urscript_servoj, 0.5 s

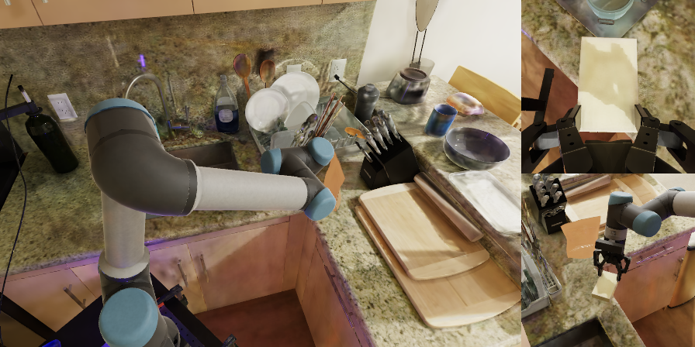R joints -203 -73 103 -105 -69 -125, 551 2 87, -7 41 -91, 99 15 0, 56. Camera -5 -387 854, 55 46 -69, 64 -77 0
servoj([-3.5511, -1.2778, 1.7917, -1.8377, -1.2079, -2.1766])
rq_move(87)

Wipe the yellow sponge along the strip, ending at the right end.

servoj([-3.5742, -1.2928, 1.8007, -1.8303, -1.2091, -2.1820])
rq_move(208)
